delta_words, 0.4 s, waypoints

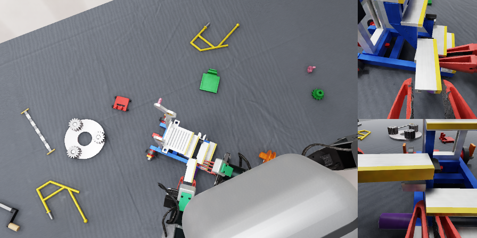R 71 878 64, -90 26 36, 37 -1 93, 8. L 27 831 1, 21 53 82, 97 -1 -25, 26. Camera 923, 0 97 23, 100 0 0

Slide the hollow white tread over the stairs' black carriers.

R right 0 tipaway 0 close 8 L left 3 down 1 away 5 tipaway 1 cw 3 close 26
